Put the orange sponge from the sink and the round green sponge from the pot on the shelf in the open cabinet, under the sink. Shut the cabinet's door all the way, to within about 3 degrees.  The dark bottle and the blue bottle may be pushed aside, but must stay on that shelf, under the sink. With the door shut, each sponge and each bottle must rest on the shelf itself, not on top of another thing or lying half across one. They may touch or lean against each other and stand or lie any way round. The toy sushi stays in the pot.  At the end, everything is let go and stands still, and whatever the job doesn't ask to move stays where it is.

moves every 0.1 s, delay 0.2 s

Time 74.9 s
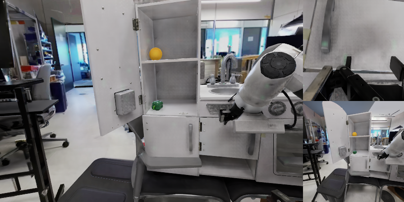C515 R578567407509571570401500513066e622434310

R497481452500504500500
R501489465499504500500
R504496475499504500500
R504501482499504500500
R503504486499504501500
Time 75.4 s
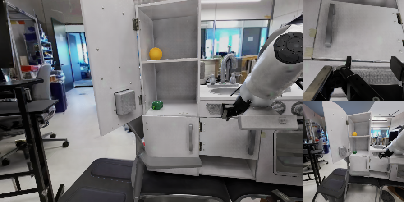C515 R574559394509570571401500512066e620423302

R502506487498504501500
R502506487498504501500
R501505489499503501500
R501503493
R501501497
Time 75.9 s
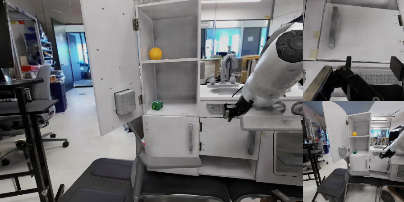C515 R575559392510570570401500514066e620421301

hold
hold
hold
hold
hold
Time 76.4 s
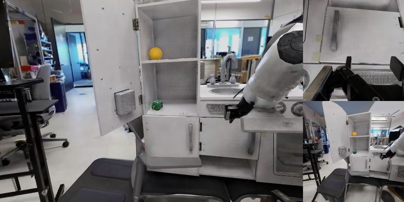C515 R575559390511571570401500516066e620421301

hold
hold
hold
hold
hold
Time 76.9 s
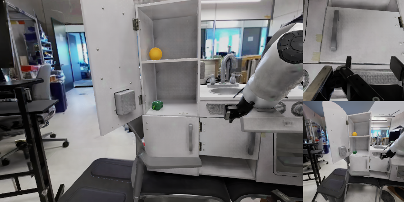C515 R575559390511571570401499516066e620421301

hold
hold
hold
hold
hold
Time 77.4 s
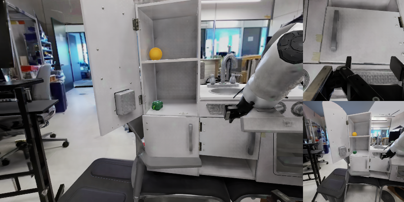C515 R575559390511571570401499516066e620421301

hold
hold
hold
hold
hold
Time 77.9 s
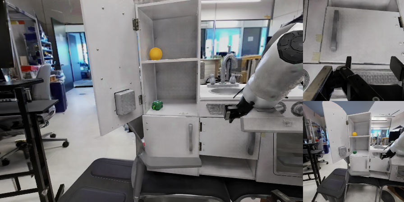C515 R575559390511571570401499516066e620421301

done
